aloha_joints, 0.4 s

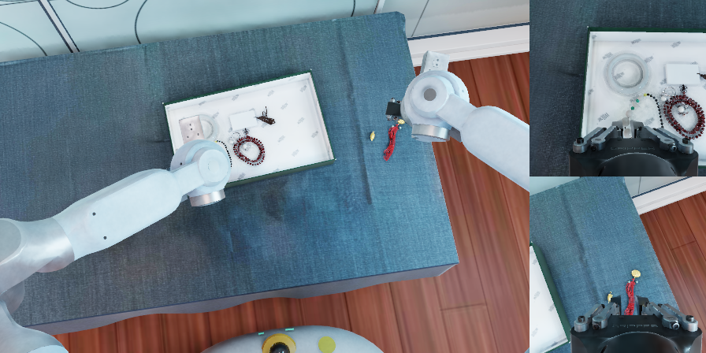R joints 11 35 -58 91 140 -25 63, 544 -311 128, 27 -7 -96, -34 -94 -3, 20. L joints -10 -61 71 -85 -133 11 -60, 536 93 44, 34 2 -94, 10 -99 2, 13. Camera 133 25 1274, 28 -4 -96, -14 -99 0
[-0.179, -1.066, 1.232, -1.489, -2.326, 0.185, -1.056, 0.12, 0.188, 0.603, -1.010, 1.591, 2.449, -0.440, 1.097, 0.20]

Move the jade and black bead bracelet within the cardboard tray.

[-0.160, -1.068, 1.241, -1.470, -2.310, 0.179, -1.034, 0.06, 0.188, 0.603, -1.010, 1.591, 2.449, -0.440, 1.097, 0.19]
